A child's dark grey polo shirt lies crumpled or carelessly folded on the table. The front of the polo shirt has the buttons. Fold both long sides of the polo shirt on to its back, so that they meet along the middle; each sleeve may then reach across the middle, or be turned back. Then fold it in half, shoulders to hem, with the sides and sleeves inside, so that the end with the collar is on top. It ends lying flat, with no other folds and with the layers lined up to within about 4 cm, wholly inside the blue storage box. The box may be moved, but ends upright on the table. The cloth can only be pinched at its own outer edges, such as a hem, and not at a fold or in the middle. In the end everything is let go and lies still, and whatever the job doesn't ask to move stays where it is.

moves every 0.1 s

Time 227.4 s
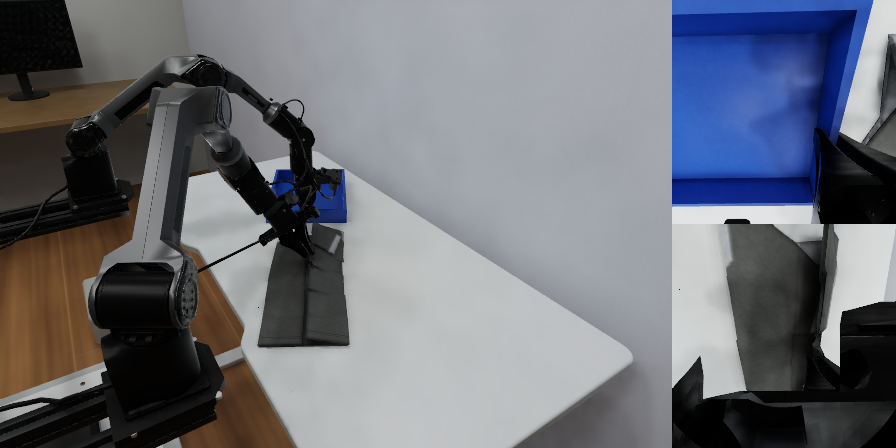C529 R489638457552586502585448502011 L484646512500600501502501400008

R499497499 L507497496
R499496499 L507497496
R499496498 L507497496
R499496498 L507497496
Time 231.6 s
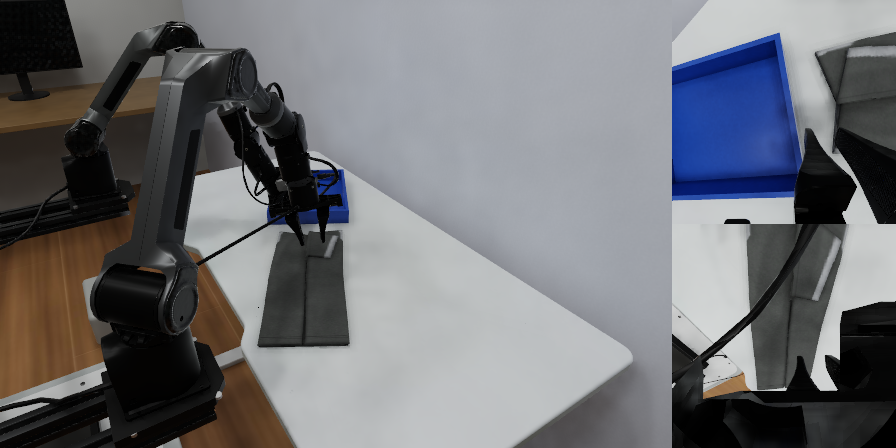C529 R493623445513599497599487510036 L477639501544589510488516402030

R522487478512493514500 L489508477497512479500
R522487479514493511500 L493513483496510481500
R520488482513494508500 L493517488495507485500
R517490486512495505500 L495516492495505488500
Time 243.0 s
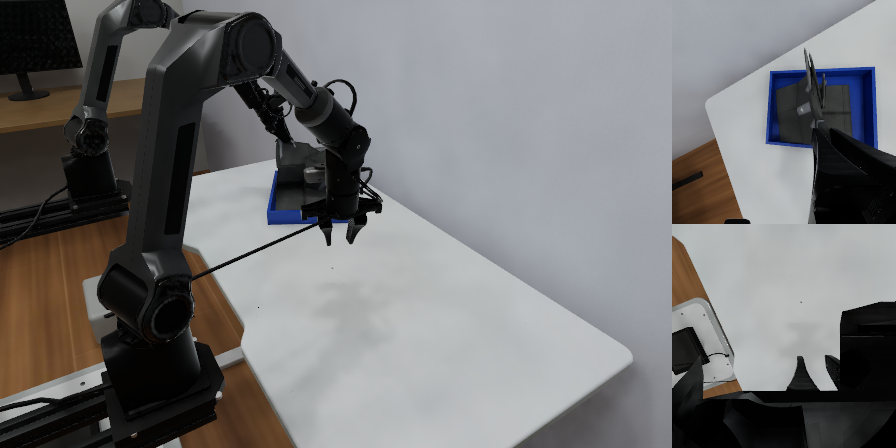C529 R505614432496597525598500519036 L471605548547586520512516402012

L501522473513499498490
L500525473516499499490
L500521479514500499490
L500523479514499500490
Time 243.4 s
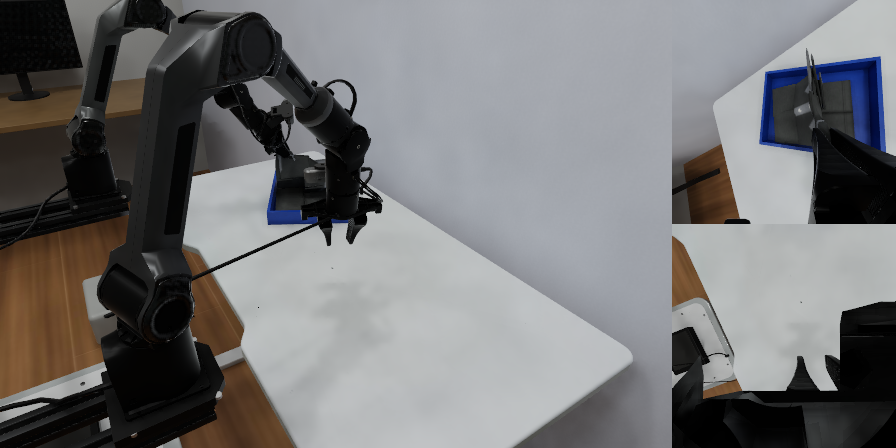C529 R505614432496597525598500519036 L471612538549580535513533407012

L499529477515498500490
L497531478513498501490
L495534478514499503490
L496532480514498503490
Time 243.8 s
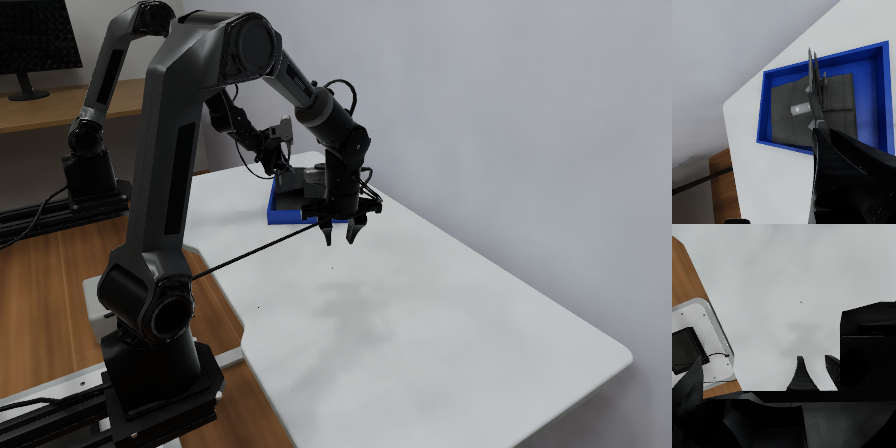C529 R505614432496597525598500519036 L471620531548573549514548414012

L496530481513498504490
L495527484511499503490
L495524487509499502490
L495521489507499501490
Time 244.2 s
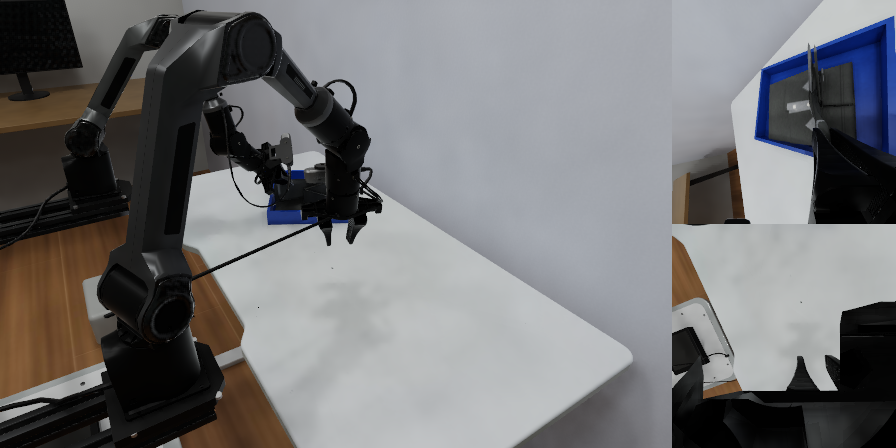C529 R505614432496597525598500519036 L470627527545567559514560421012

L496519489505500501490
L496517491504499501490
L496516492503500501490
L496515492503500501490
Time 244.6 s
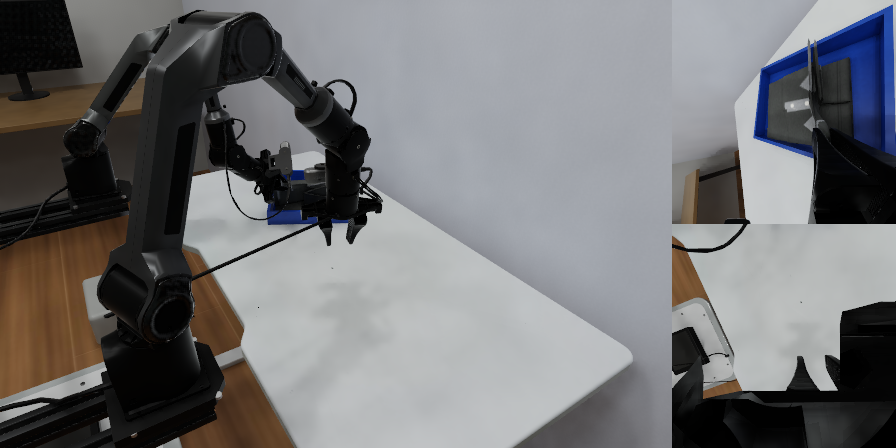C529 R505614432496597525598500519036 L470630525545563563514564425012

L496515492
L496515491502500501490
L496514493
L496511495
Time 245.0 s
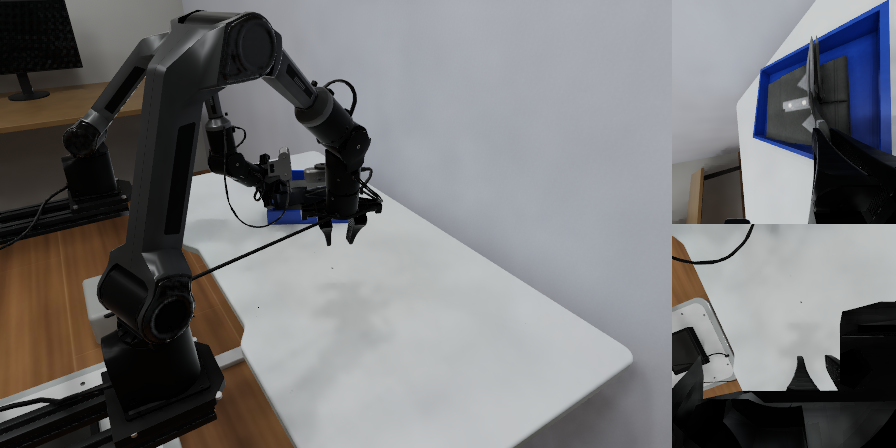C529 R505614432496597525598500519036 L470632524545561565514567427012

L497510496
L497510496
L497510496
L497509496
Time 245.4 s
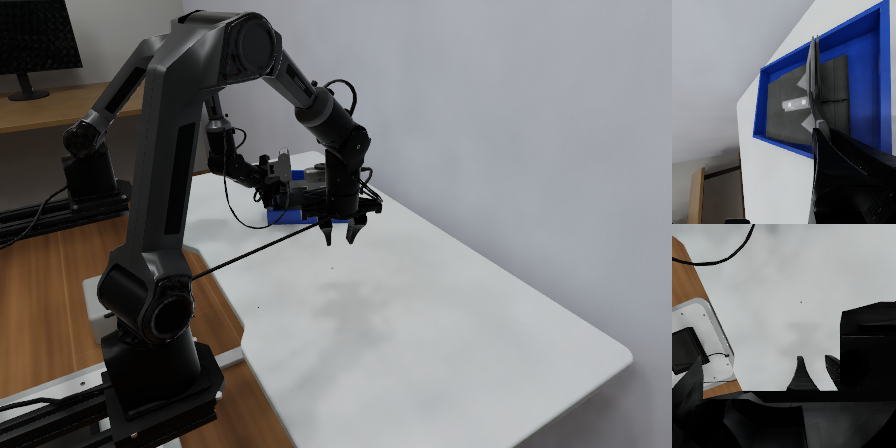C529 R505614432496597525598500519036 L469632523545561565514567427012

L497508497
L498507497
L498505497
L499504498
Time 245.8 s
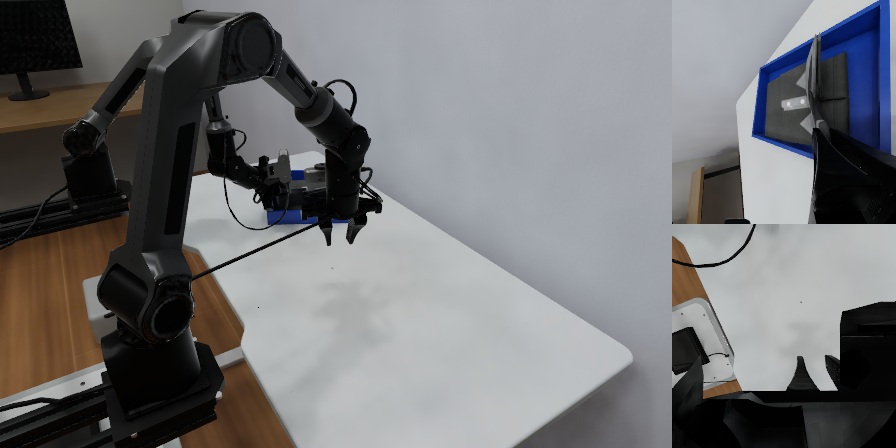C529 R505614432496597525598500519036 L469633523545561565515567427012

L499504498
L498504498
L498504498
L499503498
L499503499
L499503499
hold
L499501500500500501529
L500501500500500501529
L500499501501500500522
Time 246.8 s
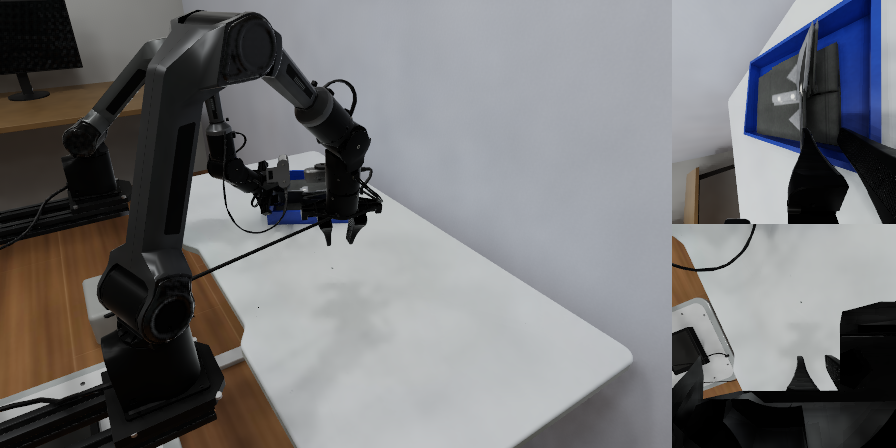C529 R505614432496597525598500519036 L467637521543565563512565425038

L504491504504500497500
L505489505504500497500
L504490504503500497500
L503493502
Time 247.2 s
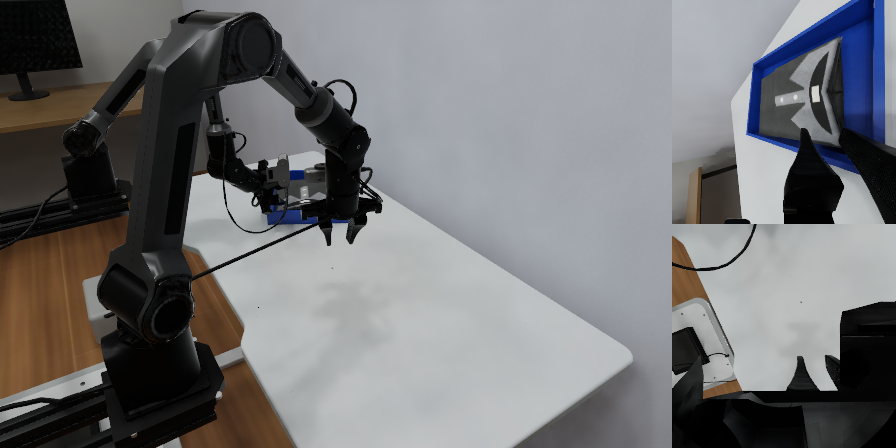C529 R505614432496597525598500519036 L468635522544563564513566426040

L503486498496500499500
L502480494490500499500
L501473489483502499500
L498470487478502499500
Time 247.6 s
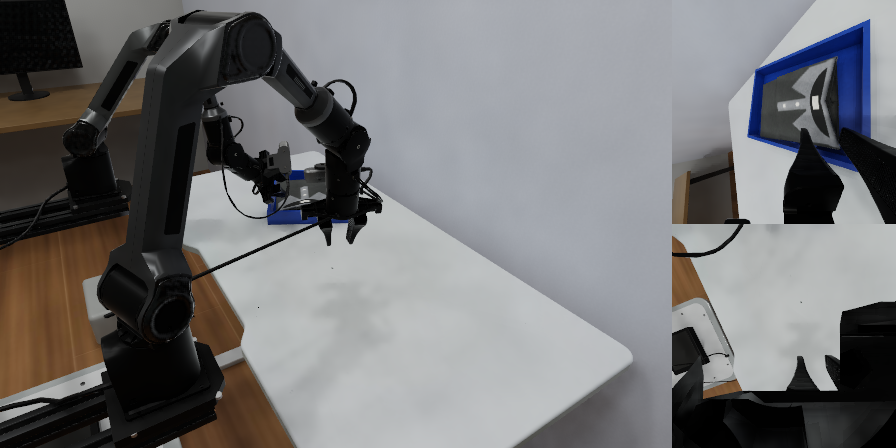C529 R505614432496597525598500519036 L470627520546568557514558420040

L497470488476503497500
L497471490475504495500
L497467492475505497500
L496462493476505501500
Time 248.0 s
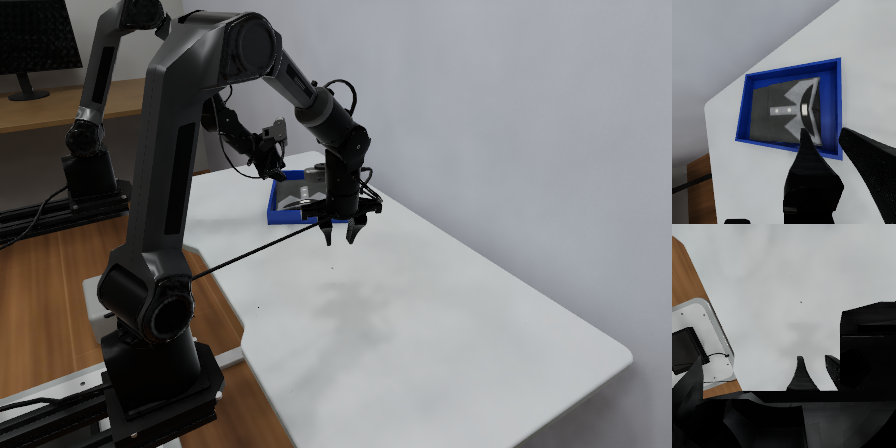C529 R505614432495597525598500519036 L470617518552576539515537408040

L495459495479502506500
L498456497482500509500
L498470499489498508500
L496486501495498506500
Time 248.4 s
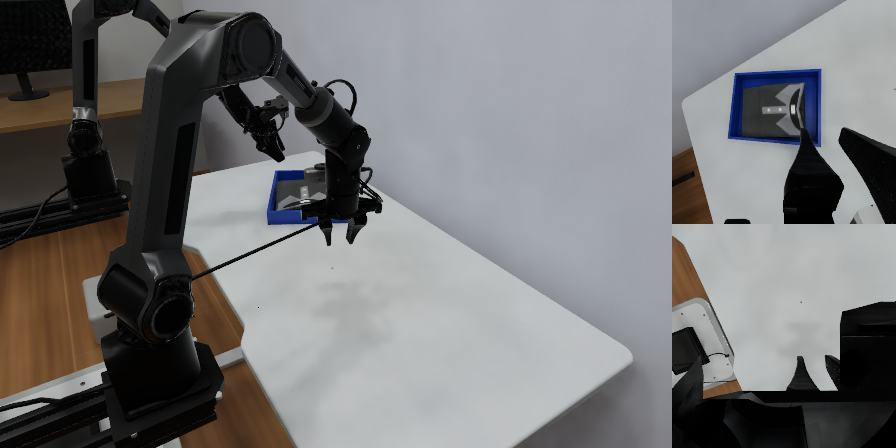C529 R505614432495597525598500519036 L470603516548585520512517402040

L495497503499499503500
L498498502
L499497503
L499498503
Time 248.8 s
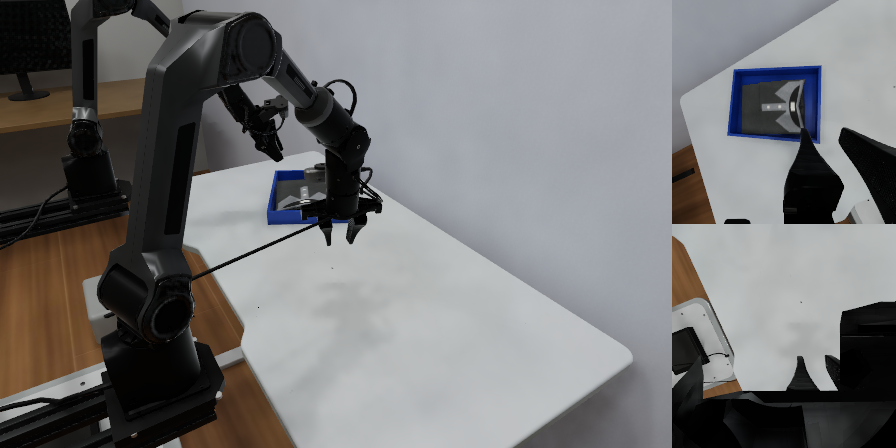C529 R505614432495597525598500519036 L469603516546586520512516402040

L500498503
L500498502
L501498501
hold
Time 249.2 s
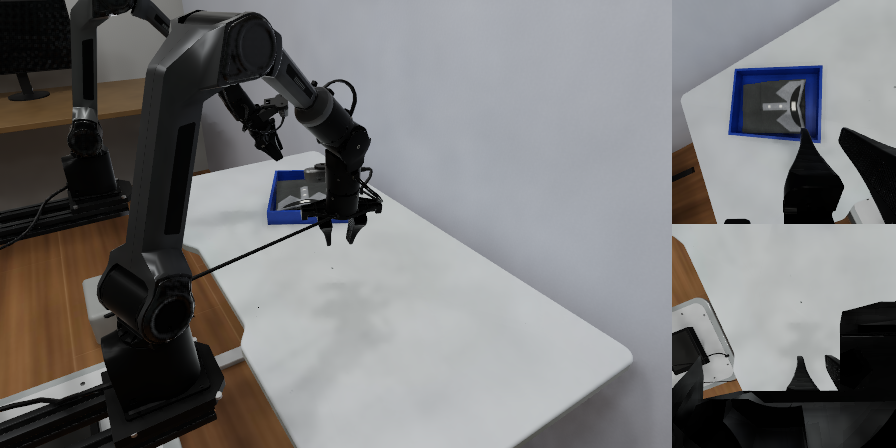C529 R505614432495597525598500519036 L469603516546586520512516402040

hold
hold
hold
hold
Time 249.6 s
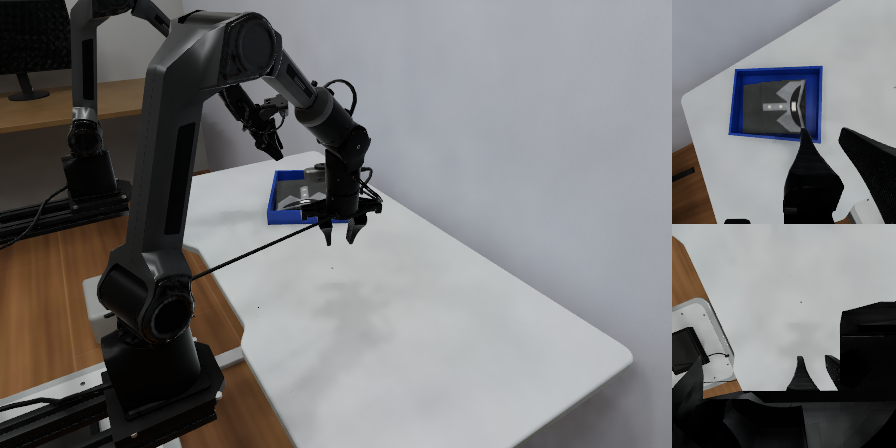C529 R505614432495597525598500519036 L469603517546586520512516402040

hold
hold
hold
hold
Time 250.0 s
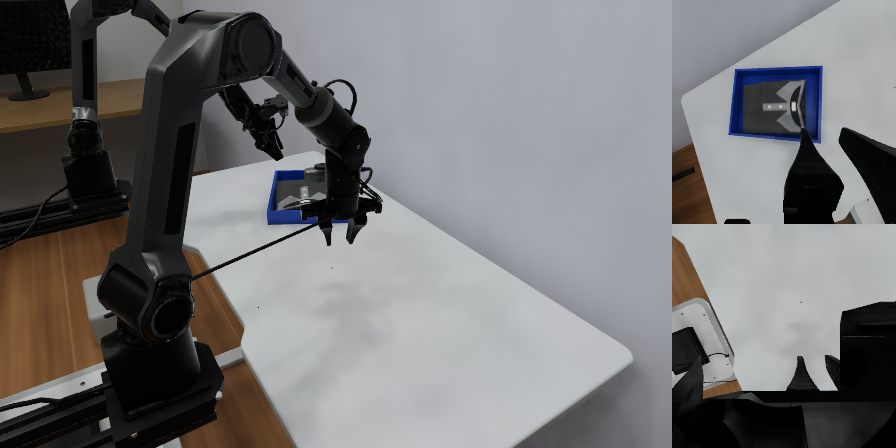C529 R505614432495597525598500519036 L469603517546586520512516402040

hold
hold
hold
hold
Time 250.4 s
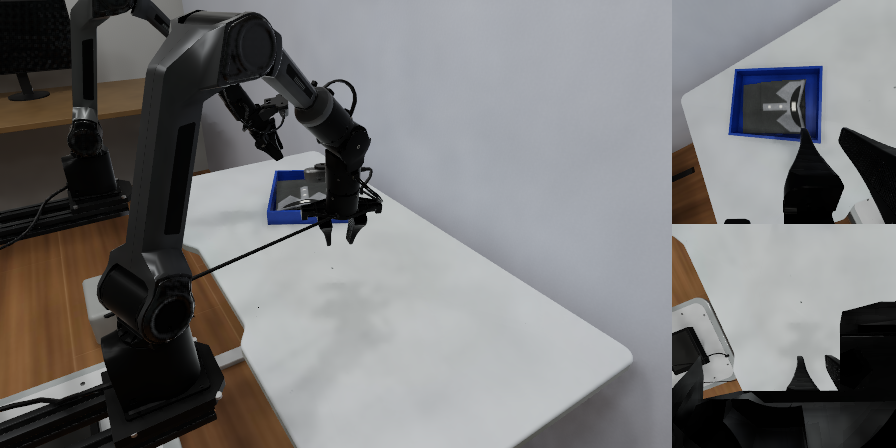C529 R505614432495597525598500519036 L469603517546586520512516402040

done
